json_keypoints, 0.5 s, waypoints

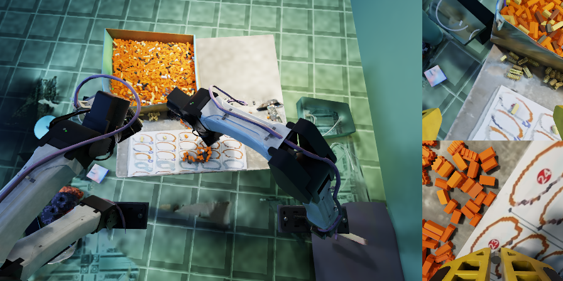R 267 9 38, 10 -12 -99, -82 -58 -1, 7. L 247 286 130, 42 28 -86, 55 -83 0, 94. Camera 60 -4 725, 25 2 -97, 2 -100 -1
{"right": {"points": [255.1, 23.3, 156.3, 278.2, 17.1, 37.8, 255.7, 1.3, 37.5]}, "left": {"points": [196.0, 251.8, 232.9, 278.1, 238.4, 129.4, 215.3, 333.3, 129.8]}}

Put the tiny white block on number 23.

{"right": {"points": [256.8, 30.3, 134.5, 276.2, 21.3, 15.9, 257.9, 8.5, 16.0]}, "left": {"points": [196.1, 251.6, 233.0, 278.4, 238.0, 129.5, 215.4, 333.3, 129.9]}}
